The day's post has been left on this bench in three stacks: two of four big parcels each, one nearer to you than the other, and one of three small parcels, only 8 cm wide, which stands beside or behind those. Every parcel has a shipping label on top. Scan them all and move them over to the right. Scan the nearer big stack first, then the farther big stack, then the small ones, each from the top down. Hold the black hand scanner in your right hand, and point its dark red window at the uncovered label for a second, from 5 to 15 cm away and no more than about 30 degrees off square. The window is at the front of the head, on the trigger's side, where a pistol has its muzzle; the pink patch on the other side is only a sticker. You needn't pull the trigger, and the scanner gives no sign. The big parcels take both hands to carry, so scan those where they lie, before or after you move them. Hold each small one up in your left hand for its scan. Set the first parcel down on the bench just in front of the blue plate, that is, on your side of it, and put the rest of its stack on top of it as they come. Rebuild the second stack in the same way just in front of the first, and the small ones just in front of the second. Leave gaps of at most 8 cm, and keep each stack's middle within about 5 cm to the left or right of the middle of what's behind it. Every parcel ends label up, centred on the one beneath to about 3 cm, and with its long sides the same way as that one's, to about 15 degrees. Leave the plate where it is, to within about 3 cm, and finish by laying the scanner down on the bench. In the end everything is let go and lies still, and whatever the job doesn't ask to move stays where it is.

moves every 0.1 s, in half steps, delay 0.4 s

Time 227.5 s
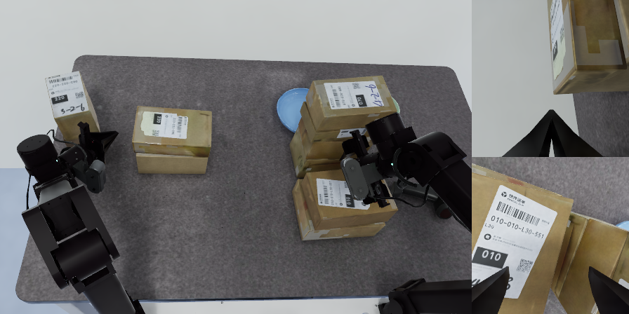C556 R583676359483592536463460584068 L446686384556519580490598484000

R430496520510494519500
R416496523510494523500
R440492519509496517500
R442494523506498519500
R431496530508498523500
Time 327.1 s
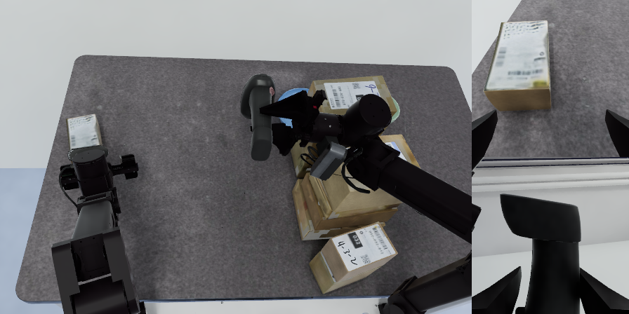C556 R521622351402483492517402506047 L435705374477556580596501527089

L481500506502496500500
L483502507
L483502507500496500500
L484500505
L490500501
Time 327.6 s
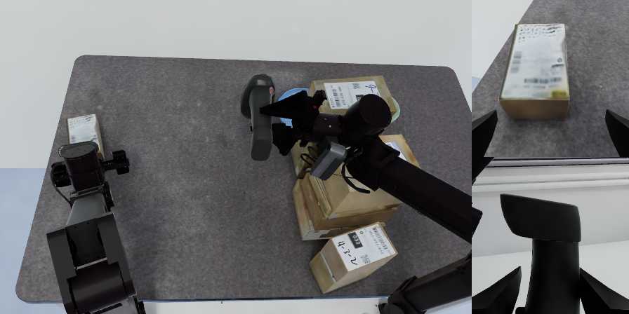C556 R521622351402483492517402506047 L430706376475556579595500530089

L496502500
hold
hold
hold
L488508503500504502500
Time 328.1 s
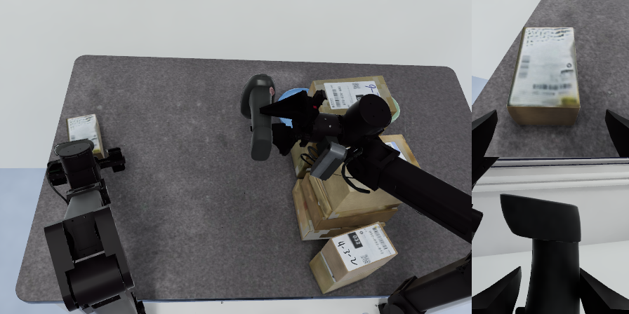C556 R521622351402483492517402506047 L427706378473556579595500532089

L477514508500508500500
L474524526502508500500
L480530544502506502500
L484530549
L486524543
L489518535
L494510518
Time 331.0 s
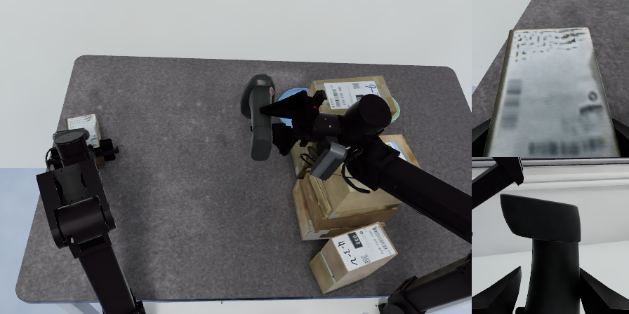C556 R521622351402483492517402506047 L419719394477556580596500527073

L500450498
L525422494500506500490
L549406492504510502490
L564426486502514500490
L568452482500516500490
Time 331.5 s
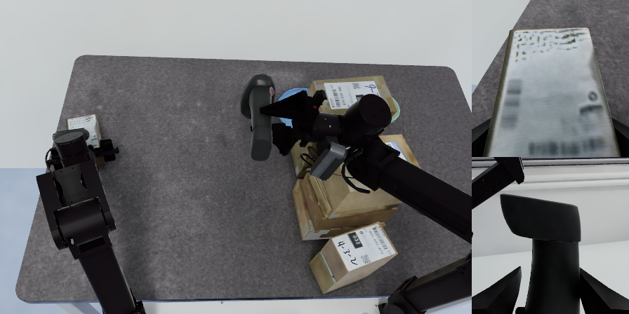C556 R521622351402483492517402506047 L419719394477556580596500527073

L566466480500516500490
L545472488502510502490
L547470490504512502490
L556468485502514502490
L568464482502518500490
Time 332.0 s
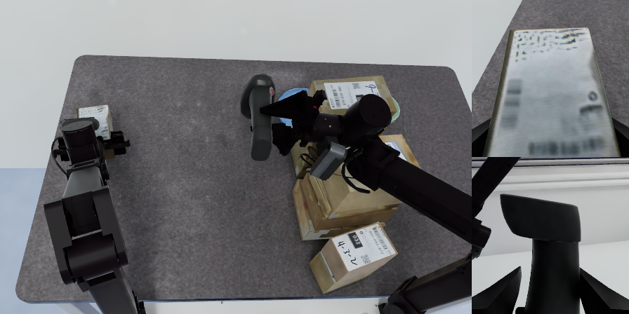C556 R521622351402483492517402506047 L431703390484557581598500520073

L547472490504512500490
L547476488502512500490
L560474483502516502490
L572468480504518502490
L547474488504514500490
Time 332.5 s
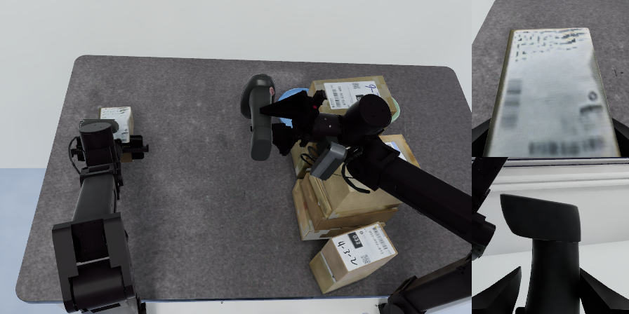C556 R521622351402483492517402506047 L445697386493557582600500509073

L545476486502512500490
L558474483502516500490
L572470480504520500490
L549478486504514500490
L548478484502514500490
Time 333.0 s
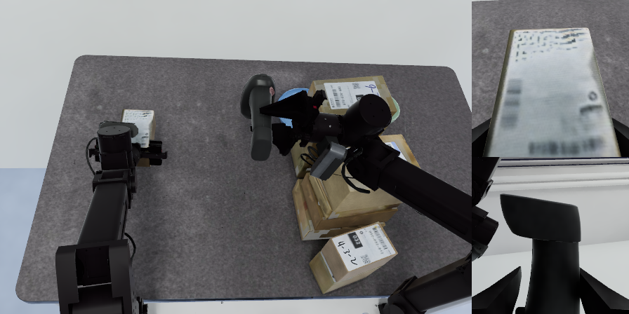C556 R521622351402483492517402506047 L458694382502557582600500498073

L558476481502516500490
L572470478504520500490
L547476486504514500490
L545478486504514500490
L558476481502518500490
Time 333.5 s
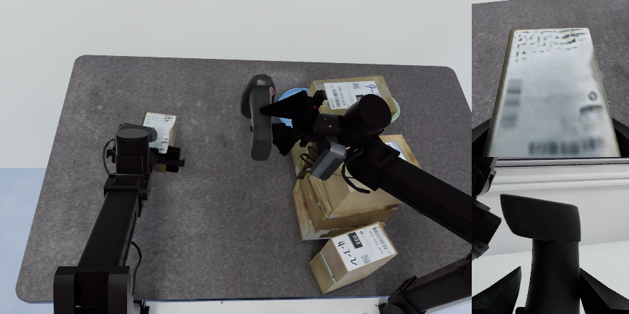C556 R521622351402483492517402506047 L472690377512558581599500485073

L574470479504522498490
L549472486504516498490
L547470486504514498490
L560468483504516498490
L572466478504522496490
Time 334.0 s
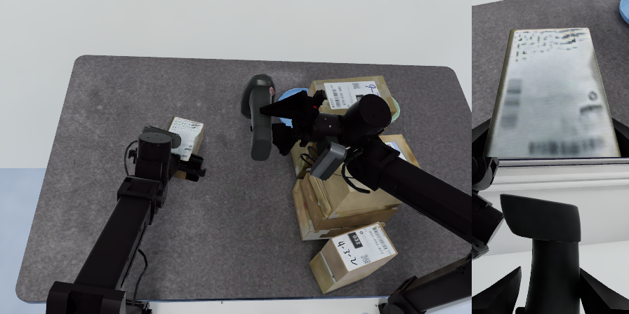C556 R521622351402483492517402506047 L486687372524558578596500471073

L547472486504514496490
L547472486504514498490
L560468481504516498490
L564466480504518496490
L547474486504514496490
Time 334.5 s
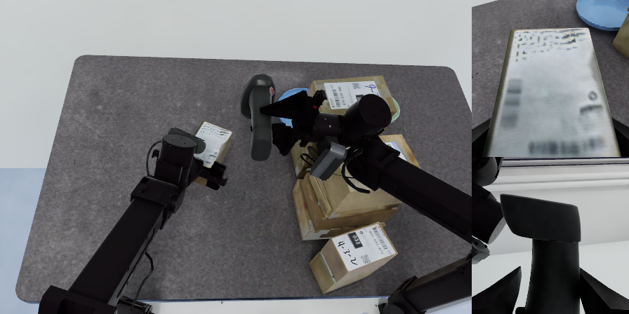C556 R521622351402483492517402506047 L499684367534559573591499458073

L537476489504510496490
L535476491504508498490
L531474493504508498490
L523478494502506496490
L518480496504504496490
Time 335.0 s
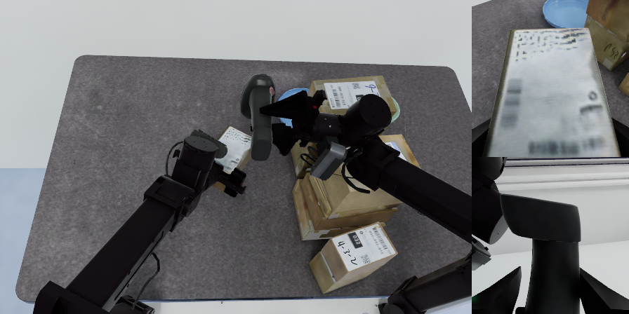C556 R521622351402483492517402506047 L513681362544559568584499446073

L518480496504504496490
L516478497504504496490
L514478499504504496490
L516478499504504498490
L512480499
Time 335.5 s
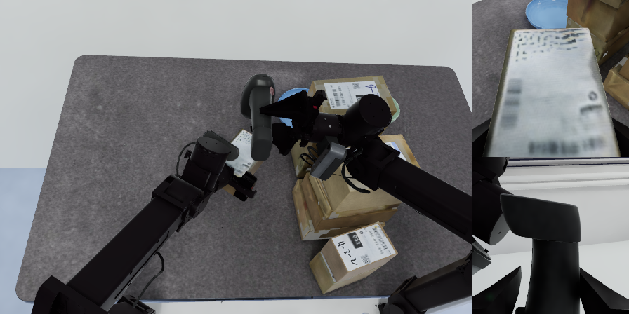C556 R521622351402483492517402506047 L519679360548559565581498441073

L506482501
L502484502
L502482502
L504482502504500496490
L504482502504500496490
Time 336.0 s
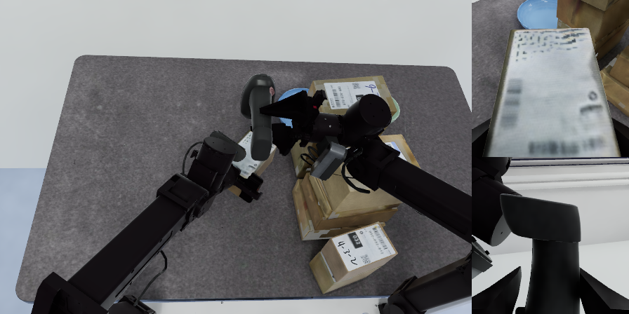C556 R521622351402483492517402506047 L522678359550559563579498439073

L502486502
L502490502
L502494502
hold
hold
hold
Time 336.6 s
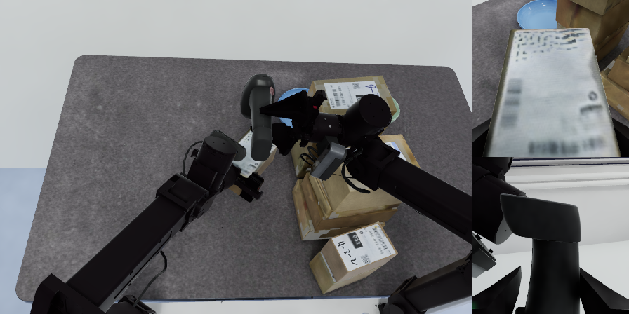C556 R521622351402483492517402506047 L522677359551558564579498439073

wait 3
R524498504496506498490 L503498486500504500490
R545496508495512493490 L506498472500506500490
R565492514491520489490 L510500455500510500490
R571496514489522487490 L513506445498512502490
R559502515489520489490 L510506455498508502490
R559506515487520489490 L512506451498510504490
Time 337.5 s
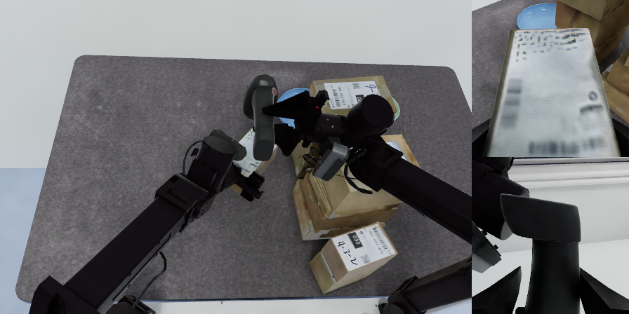C556 R524622351401484495516402507047 L523675358552556565579498438073

R567506516485524489490 L515504443498514504490
R559504513489520491490 L513506449496512502490
R559504511489520489490 L517506449496514502490
R567506512487524489490 L521506440498516502490
R557502509489522491490 L517504449498514502490
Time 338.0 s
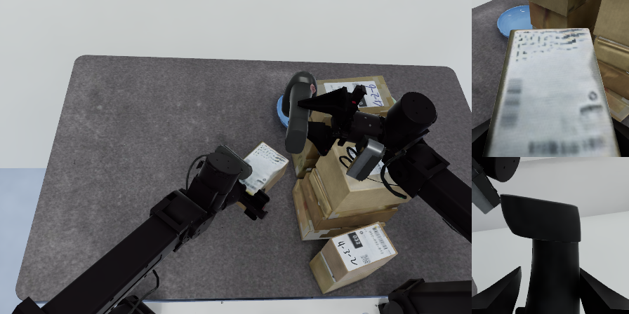C556 R539619354401492512510401513047 L527673346558555560573499431073

R558498507489522491490 L518502451498514504490
R567502510487524489490 L523502448498516504490
R559502509489522491490 L520500454498516502490
R558504507489520493490 L526496456500516500490
R566506508485524491490 L535496449500518502490
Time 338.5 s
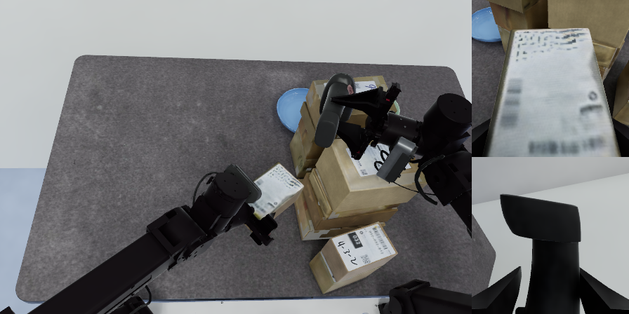C556 R553619357404500530506402520047 L531672334565555552564498423073

R554502503489520493490 L528496458500516502490
R554504503489522493490 L531496463500516502490
R566508506485526491490 L542496458500518502490
R554506505489520493490 L535496465500514500490
R552510503486520495490 L539494471500512500490
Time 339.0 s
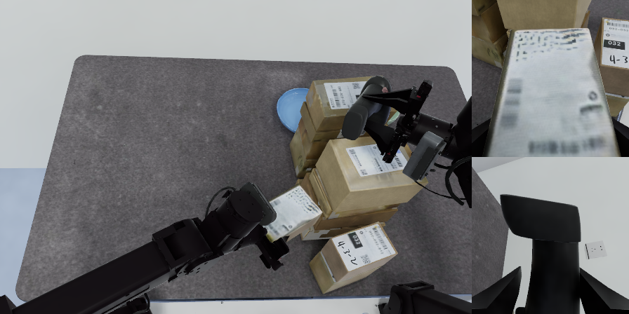C556 R570620361414512550504405530047 L539671322572556542551499414073

R562510504485524493490 L551492472502514500490
R548506502488518495490 L542494478502512500490
R548512502486518495490 L546494484502508500490
R560516503482524494490 L560490485502508500490
R548512502486518495490 L547494490502506498490
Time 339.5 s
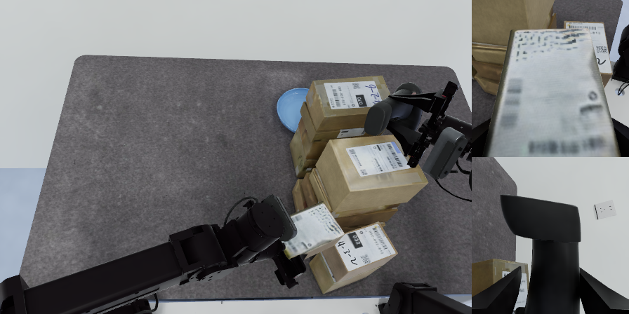C556 R584621363427524564506408540047 L549669313576556532540499408073

R548514502484518495490 L547496496502504498490
R558516503482522494490 L558494501502504500490
R548514502484518497490 L550496502
R546518500484516497490 L548502506
R556522503480518496490 L557500511502502498490
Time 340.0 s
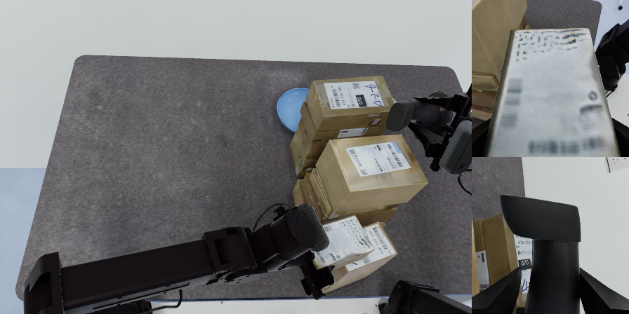C556 R598624365442535574510413549047 L561668309579556527532500405073

R548520502484516497490 L547502510
R546526502482516498490 L543504512
R552528503478518498490 L551506517502500500490
R546526502480514496490 L543510516
R546532502480512496490 L529516513
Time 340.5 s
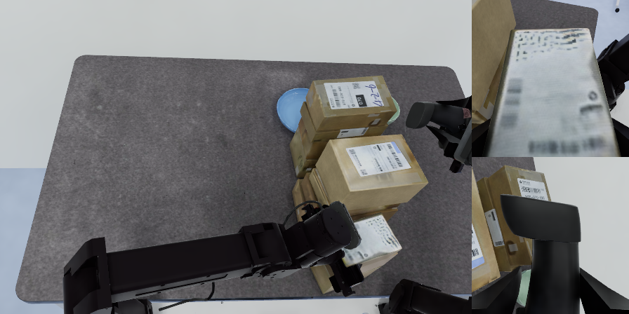C556 R612628367458549577516421559047 L575668310579555525530501405073

R550534502478514498490 L523518512504498500490
R546534502478512498490 L519518514
R542540502476510498490 L509526509
R544544502474510498490 L504530504
R542544502476510498490 L500534504
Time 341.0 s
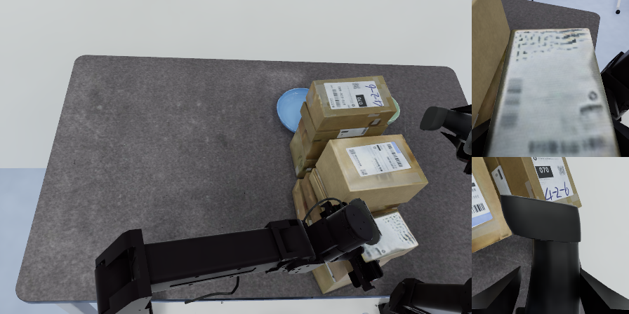C556 R625635369472563573523431569047 L584670313580555525530501405073

R540548502476506498490 L500532504
R538554501474504498490 L500528504
R536556501474504498490 L498528504
R532558501474504498490 L496526504
R530560503474502498490 L496522502
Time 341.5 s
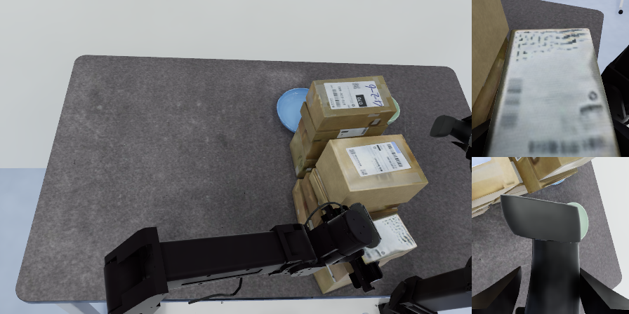C556 R637646371482577561528445579047 L586675314580554526530502405073

R528566501472500498490 L494520501499500506490
R524570500472498496490 L494520501499500506490
R518572500474496496490 L494520501499500506490
R516576501474496498490 L494520501499500508490
R508550501482496498490 L494518501499500508490
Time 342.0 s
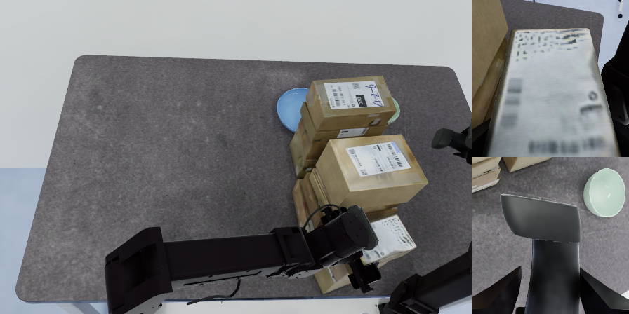C556 R647660373488589543530462588047 L587676314581552527531502405073

R504552500482494498490 L494518501499500506490
R502564500480492498490 L494516501499500506490
R504582500476492498490 L494516501499500506490
R502556498484494499490 L494514501499500506490
R498554498486494499490 L496512502
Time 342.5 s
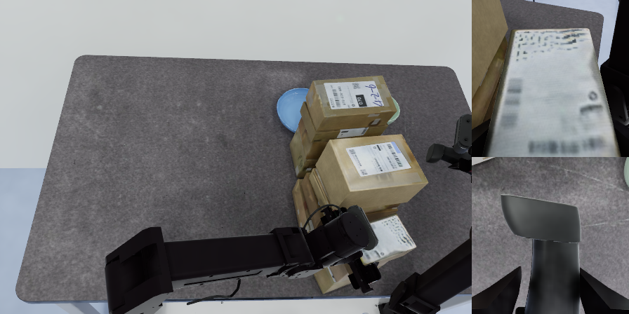C556 R652676374493596526527477594047 L587677314581552527530502405073

R496564498484494499490 L496512502
R494582499480492498490 L496510502
R494556497486494499490 L494510501
R492554497490494499490 L496510502
R492566495490494499490 L496508502
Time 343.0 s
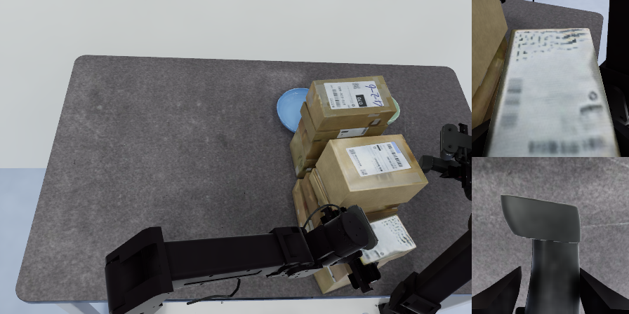C556 R654688374496599514523487597047 L587677314581552526530501405073

R490576495488492501490 L496508502
R492558495490494501490 L496508502
R492544495494496501490 L496508502
R493540493 L496508502
R493540493496498504490 L496508502
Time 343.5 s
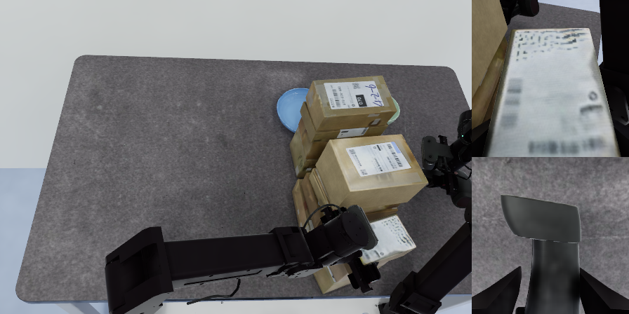C556 R654704375499600505518496598047 L587677314581552526530501405073

R493534493 L496506502
R491528491 L496506502
R491524491496498504490 L496508502
R491522491494498503490 L496508502
R491522491494498503490 L496506502
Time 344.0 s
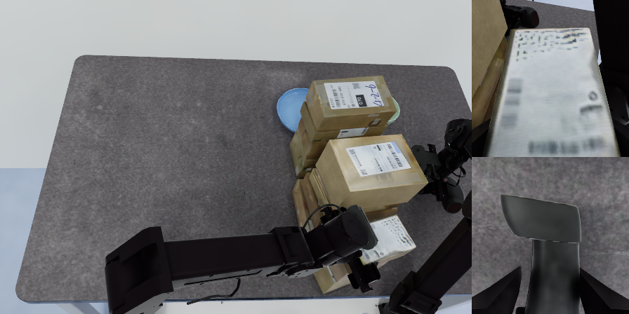C556 R654716376501600502516498599047 L587677314581552526530501405073

R491522489496500504490 L496506502
R491520489496500504490 L496508502
R491514489495500506490 L496506502
R491508489495500506490 L496508502
R491506489495500506490 L496508502
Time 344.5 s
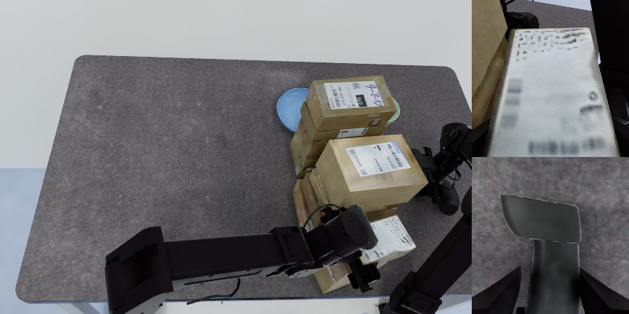C556 R654721376501600502516498599047 L587677314581552526530501405073

R491506489495500506490 L496506502
R491506489495500506490 L496506502
R491506489493500505490 L496506502
R491506489496500504490 L496508502
R495502493 L496508502
L496506502
L496506502
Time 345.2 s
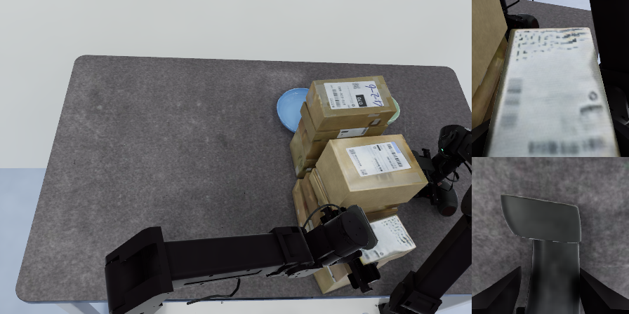C556 R654722376501600501516499599047 L587677314581552526530501405073

L496506502
L496506502
L496506502
L496506502
L496506502
R500500500500500500522 L496506502500498504518
R500500500500500500522 L496506502500498504518
R500500500500500500518 L498506500500498502514
L518462498501500484500
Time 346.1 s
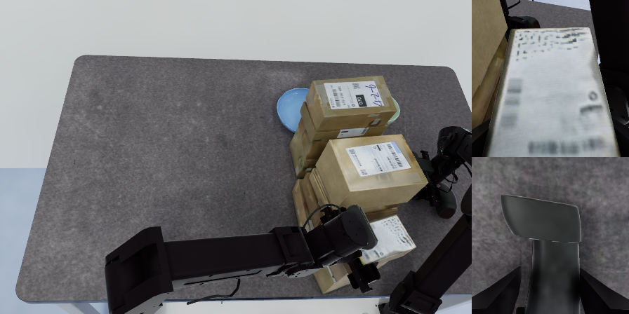C556 R653723375499600500516500599047 L587677314581552526530501405073

L524450496502502478500
L518464496501502484500
L510482495499502492500
R498486500 L493476491
R498470500 L477466488
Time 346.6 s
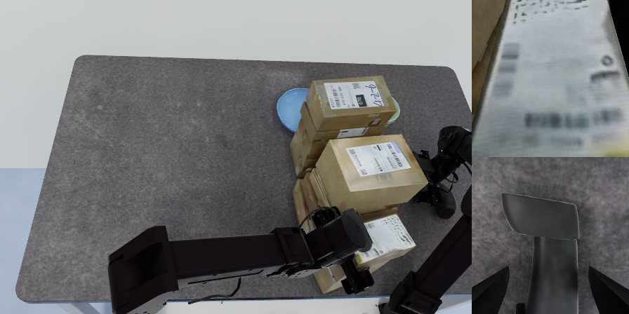C556 R653722375499600500516500599068 L584682315576559528531504405089

R500444500 L457446482
R500426498 L446438479
R500420496 L440436479
R499422494 L440438477
R499454492 L461468484
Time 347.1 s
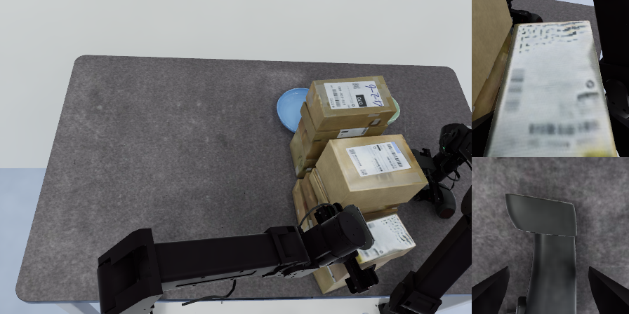C556 R653720375499600500516500599068 L584676314579554528531503405089

R499484492 L484494495
R501500494 L496510502
L498508502
L498504502
L498504502
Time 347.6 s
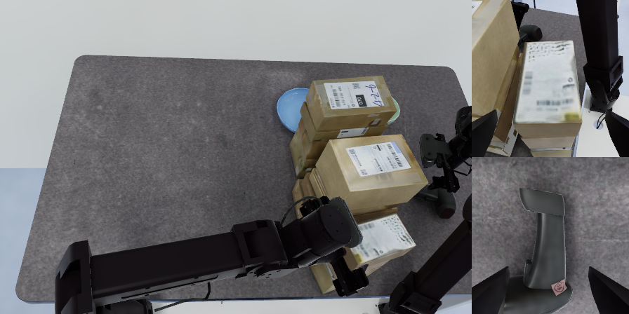C556 R653703375500600500516500599068 L572660309581553526530502405089

hold
hold
hold
hold
hold
hold
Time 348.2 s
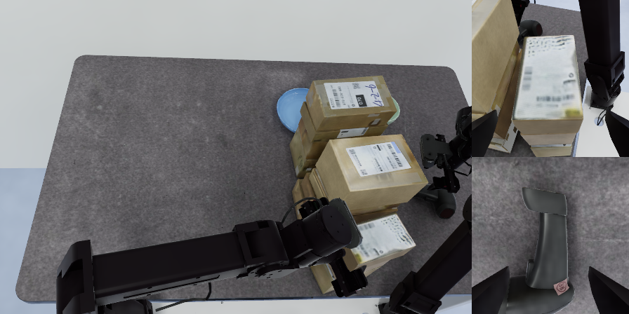C556 R653703375499600500516500599068 L571661309580554526530502405089

hold
hold
hold
hold
hold
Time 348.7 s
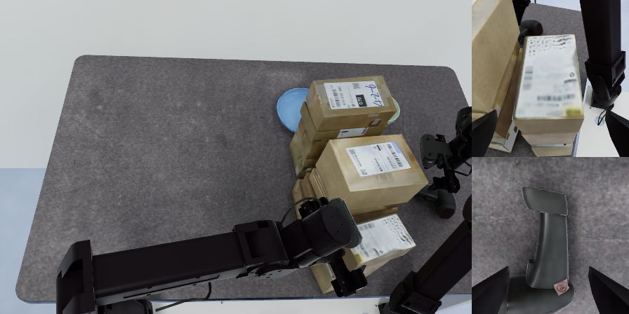C556 R653703375499600500516500599068 L571662309579555527530502405089

hold
hold
hold
hold
hold
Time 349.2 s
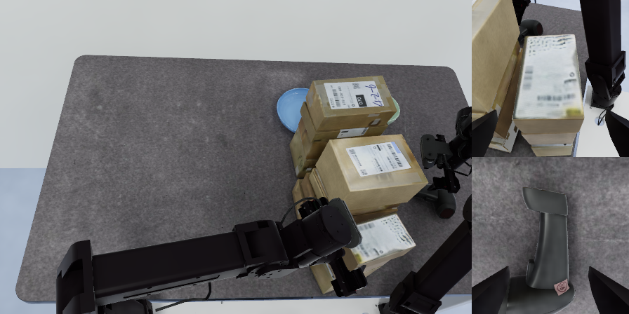C556 R653703375499600500516500599068 L571662309579555527530502405089

done
